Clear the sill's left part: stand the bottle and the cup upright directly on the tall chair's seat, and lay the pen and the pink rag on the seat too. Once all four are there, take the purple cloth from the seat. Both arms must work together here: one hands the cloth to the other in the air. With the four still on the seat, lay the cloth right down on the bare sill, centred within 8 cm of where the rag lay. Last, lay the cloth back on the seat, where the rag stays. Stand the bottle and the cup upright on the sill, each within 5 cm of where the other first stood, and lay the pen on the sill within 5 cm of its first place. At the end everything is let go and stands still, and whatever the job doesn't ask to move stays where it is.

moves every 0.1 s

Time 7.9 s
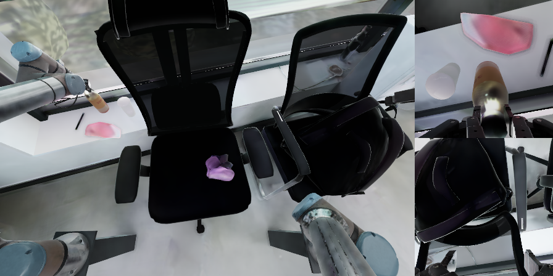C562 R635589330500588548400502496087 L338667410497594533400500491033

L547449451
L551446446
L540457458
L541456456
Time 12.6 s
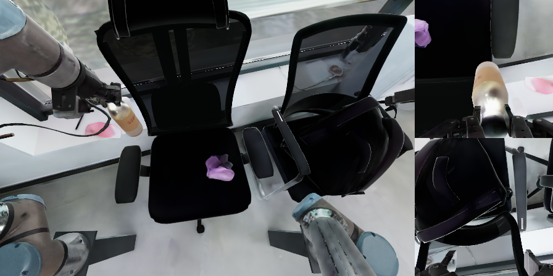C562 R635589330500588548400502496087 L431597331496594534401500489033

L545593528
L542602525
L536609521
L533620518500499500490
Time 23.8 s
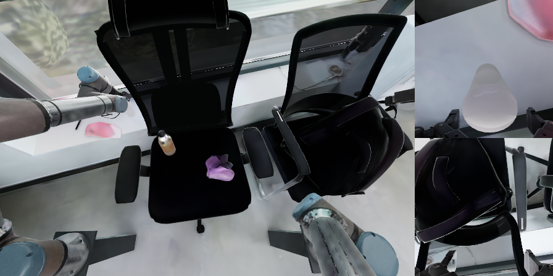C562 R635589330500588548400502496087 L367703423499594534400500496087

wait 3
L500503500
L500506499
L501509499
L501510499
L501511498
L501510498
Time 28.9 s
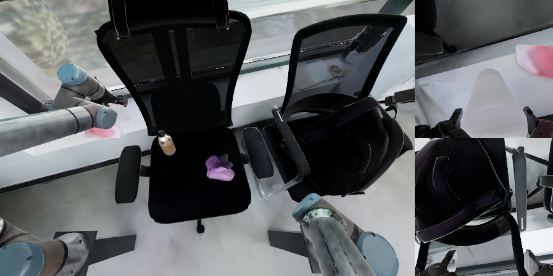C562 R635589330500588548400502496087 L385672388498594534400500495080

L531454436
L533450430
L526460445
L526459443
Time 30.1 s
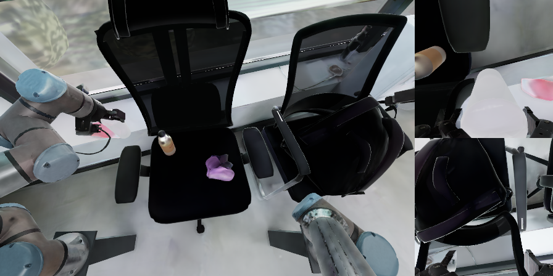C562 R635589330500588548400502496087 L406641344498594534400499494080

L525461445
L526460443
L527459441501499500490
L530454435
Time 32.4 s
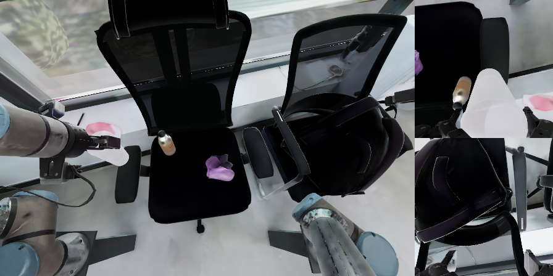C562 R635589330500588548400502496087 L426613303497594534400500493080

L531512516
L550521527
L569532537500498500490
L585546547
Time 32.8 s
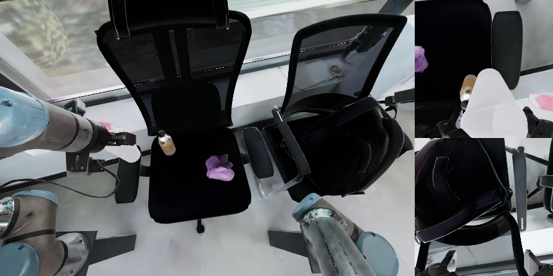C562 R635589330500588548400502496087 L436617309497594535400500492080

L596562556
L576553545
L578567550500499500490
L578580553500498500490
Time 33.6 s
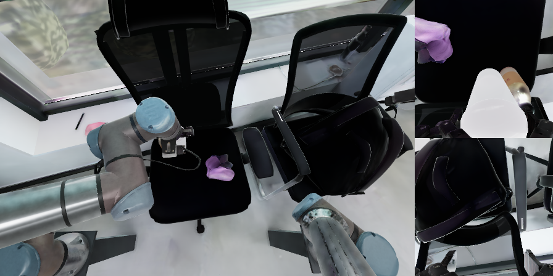C562 R635589330500588548400502496087 L473650333496594535400500490080

L545587541
L538589538
L530585533499499500490
L525579529
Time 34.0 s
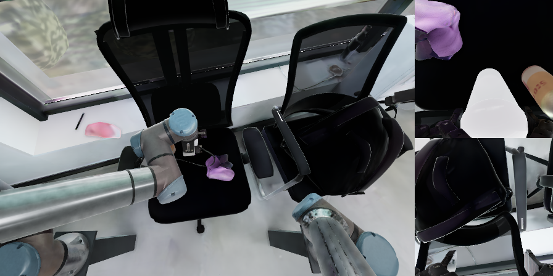C562 R635589330500588548400502496087 L483672342496594535401500489080

L518565523
L511545515
L506528509
L503515505
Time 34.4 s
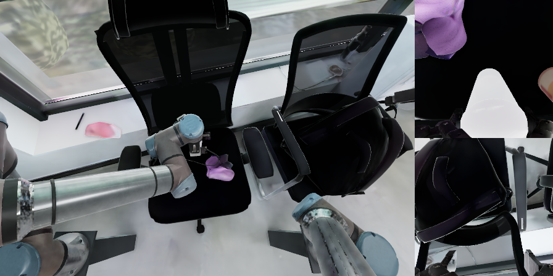C562 R635589330500588548400502496087 L486683347496594534401500489080

L501508502
L500504501
L500503501
hold
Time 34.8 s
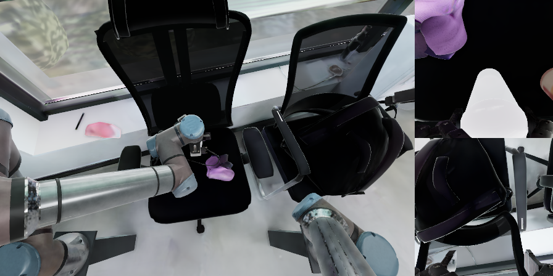C562 R635589330500588548400502496087 L487685347496594534401500489080

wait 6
L500501500
L500502500
L500503500
L500504500
L500505499
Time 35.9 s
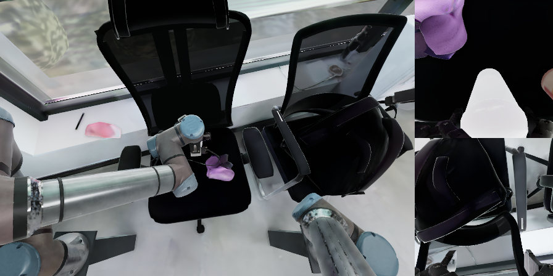C562 R635589330500588548400502496087 L487686347496594534401500489080

L499505499
L499505499
L499506499
L499506499
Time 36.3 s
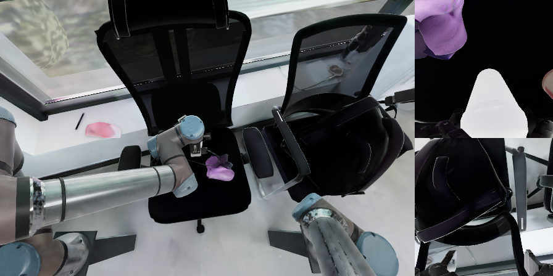C562 R635589330500588548400502496087 L487687347496594534401500489080

L499506499
L499505499
L499505499
L499506499
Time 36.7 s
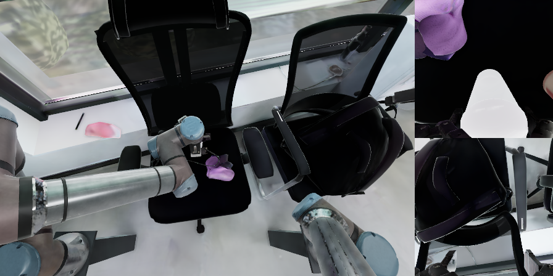C562 R635589330500588548400502496087 L487687347496594534401500489080

L500500500
hold
L500499500
L499498500
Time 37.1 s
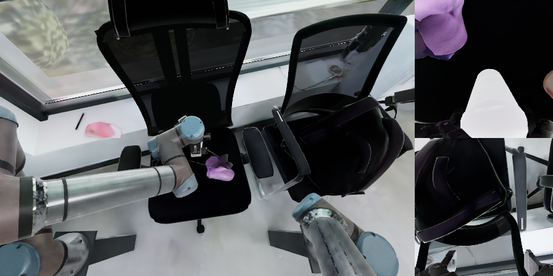C562 R635589330500588548400502496087 L487687348496594534401500489080

hold
hold
hold
L500499500500500500514
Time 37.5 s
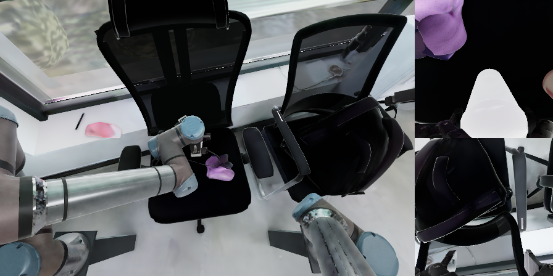C562 R635589330500588548400502496087 L487687348496594534401499489080

L500499500500500499508
L500499500500500499508
L500499500500500499508
L500486500500500500507
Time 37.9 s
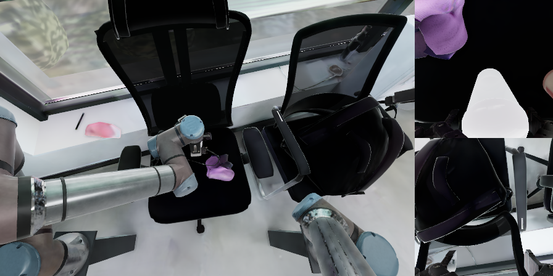C562 R635589330500588548400502496087 L487687348496594534401500489088

L500473499
L497452499499500500460
L496434499498501500460
L483426496496501500460
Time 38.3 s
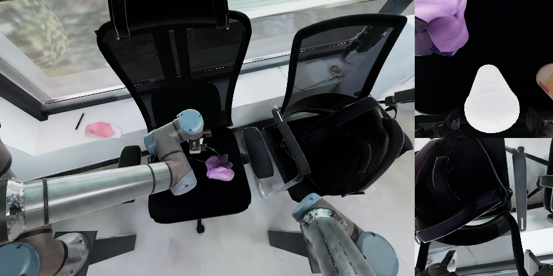C562 R635589330500588548400502496087 L486677347496594533401500489081

L469423494494502500490
L452429491493502500462
L439436488492503500477
L430442487492503500489
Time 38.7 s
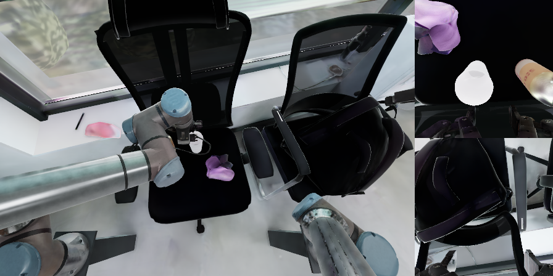C562 R635589330500588548400502496087 L477659346497596528400500491043

L443460489494502500489
L441462488494502500500
L438462487494502500500
L432459486493502500500
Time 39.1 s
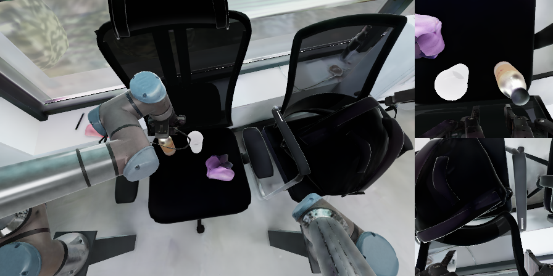C562 R635589330500588548400502496087 L462649343498597523400500493036

L426455485492503500500
L422453485492503500500
L440464488494502500500
L439464488494502500500
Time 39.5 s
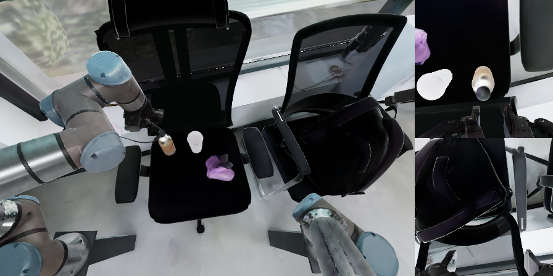C562 R635589330500588548400502496087 L445638340499598517400500495036

L438463487494502500500
L432459486493502500500
L426455485492502500500
L423452485492503500500
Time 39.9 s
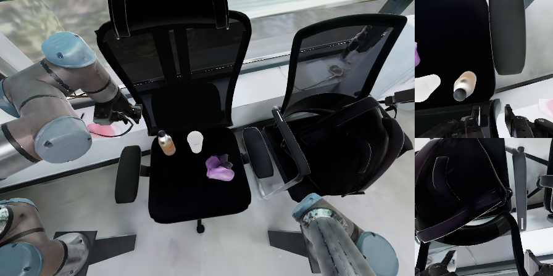C562 R635589330500588548400502496087 L431630337499599513400499496036

L441462488494502500500
L440462488494502500500
L439461488494502500500
L432457487493502499500
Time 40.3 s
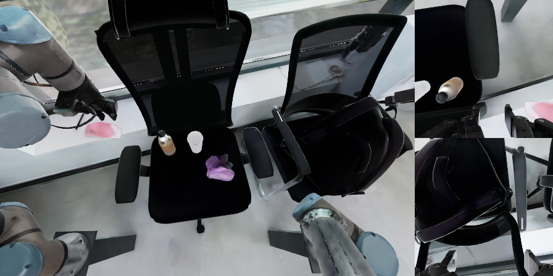C562 R635589330500588548400502496087 L414619334499600506400499499036

L433457487493502499500
L436459488493502499500
L453470491495502500500
L469480494497501500500
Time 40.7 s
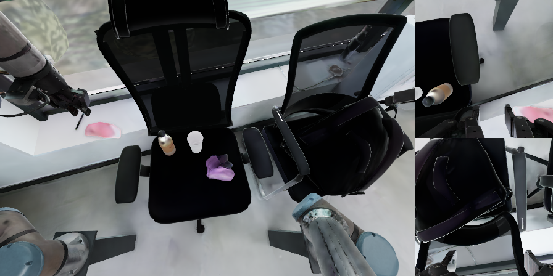C562 R635589330500588548400502496087 L399609331500600501400500500036

L483489496
L492495498
L496498499
hold
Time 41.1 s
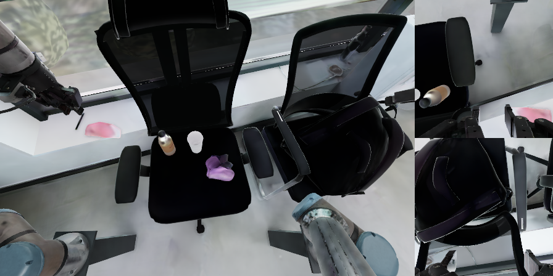C562 R635589330500588548400502496087 L396608330500600500400500500036

hold
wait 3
L501502505
L499507517
L495515538
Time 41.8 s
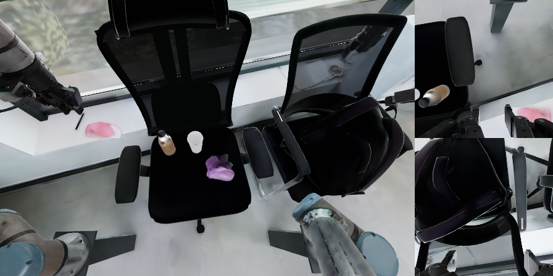C562 R635589330500588548400502496087 L395608331500600500400500500036

L488527562
L477542587
L462559608
L466551589
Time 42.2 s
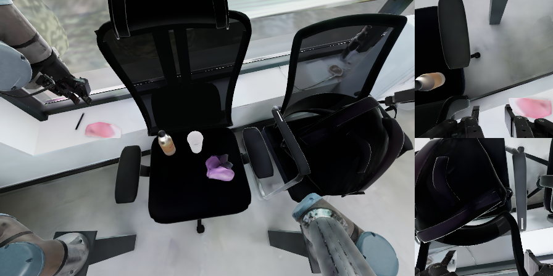C562 R635589330500588548400502496087 L391616350500600500400500500036

L450566600
L432584609
L441571588
L419592596
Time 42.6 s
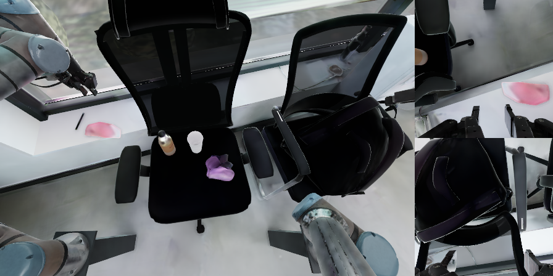C562 R635589330500588548400502496087 L378633374500600500400500500036

L436571569
L413594576
L431574555
L405600561
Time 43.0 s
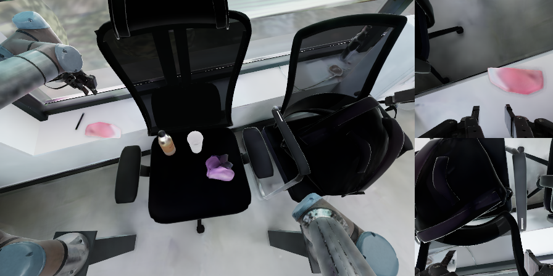C562 R635589330500588548400502496087 L360653391500600500400500500036

L425578544
L399604546
L421582533
L397606531
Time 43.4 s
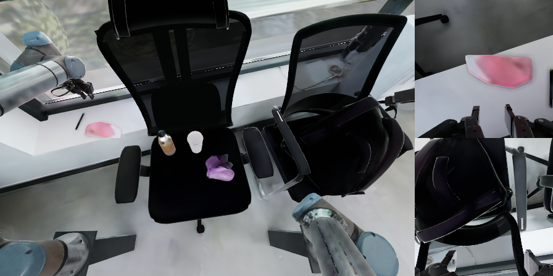C562 R635589330500588548400502496087 L339674402500600500400500500036

L420583520
L400605515
L424581508
L408598502
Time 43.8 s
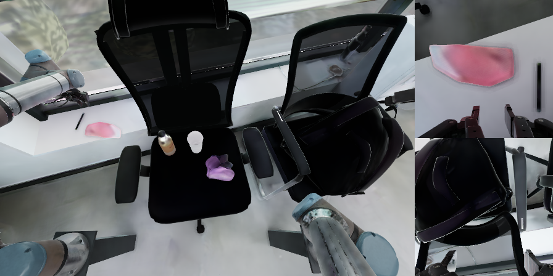C562 R635589330500588548400502496087 L317696406500600500400500500036

L431575499
L420588493
L418591487
L421589483
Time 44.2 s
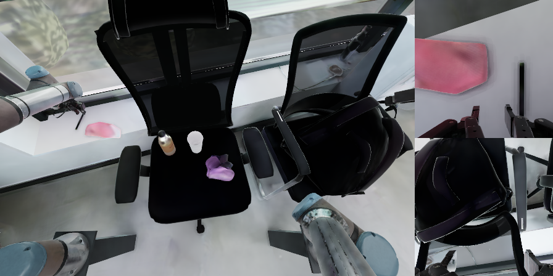C562 R635589330500588548400502496087 L299717405500600500400500500036

L435574484
L456552487
L474532492
L486518495
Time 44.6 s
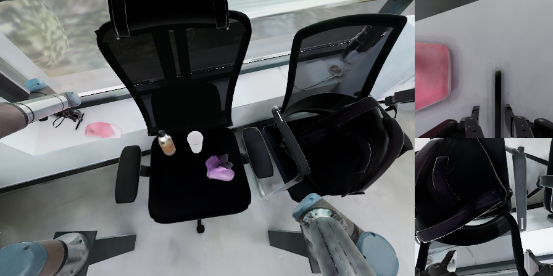C562 R635589330500588548400502496087 L286731402500600500400500500036

L493509497
L497505499
L498503499
L499502500
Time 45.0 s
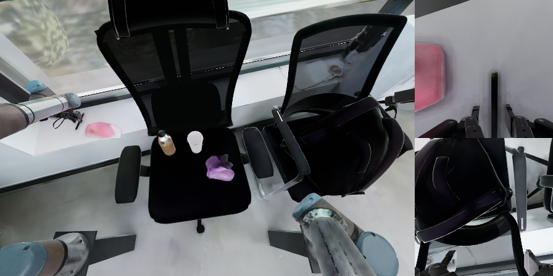C562 R635589330500588548400502496087 L285732402500600500400500500036

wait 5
L500500500
L500501501
L500502501
L500502502
L499503502
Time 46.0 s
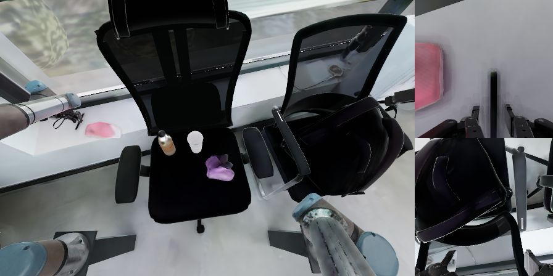C562 R635589330500588548400502496087 L285733402500600500400500500036

L499503502
L499504502
L499504502
L499504502
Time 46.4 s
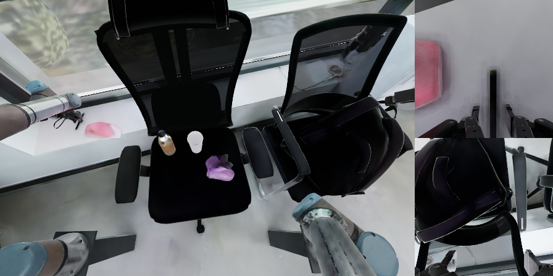C562 R635589330500588548400502496087 L284733403500600500400500500036

L499504502
L499504502
L499504502
L499504501
